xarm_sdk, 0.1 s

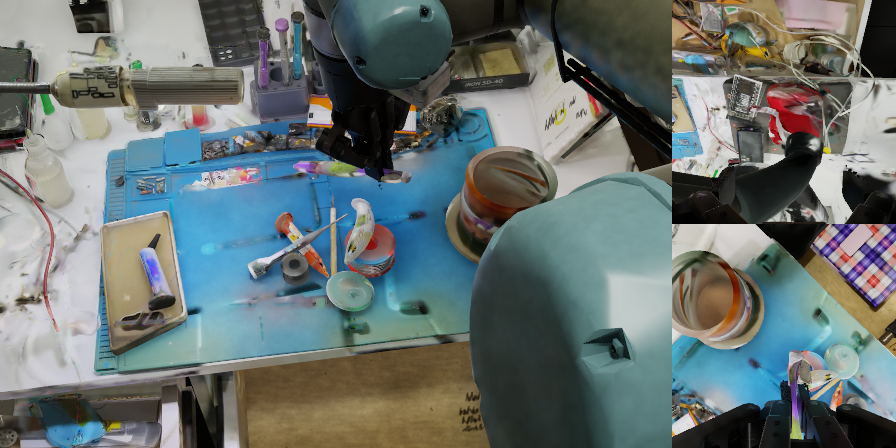R 580 -93 139, -6 -10 -99, -69 72 -3, 8. L 371 522 416, 48 -1 -88, 1 100 -1, 87. Camera -7 -3 845, 59 -5 -80, -13 -99 -4
right.set_servo_cartesian([580.4, -92.7, 138.9, -178.4, -6.5, -136.6])
right.set_gripper_position(78)
left.set_servo_cartesian([370.8, 522.3, 415.5, -179.6, 28.4, 179.9])
left.set_gripper_position(846)

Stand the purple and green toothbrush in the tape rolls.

right.set_servo_cartesian([577.7, -126.8, 171.2, -176.1, -15.7, -134.1])
right.set_gripper_position(5)
